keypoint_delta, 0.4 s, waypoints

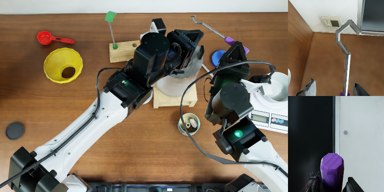R 225 529 319, 34 -2 94, 0 100 2, 15. L 128 531 352, 72 22 66, 15 -98 16, 35. Camera 898, -1 94 35, 100 1 0

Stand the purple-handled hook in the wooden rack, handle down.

R500500499499515501499485500 L519490515500503500501494501
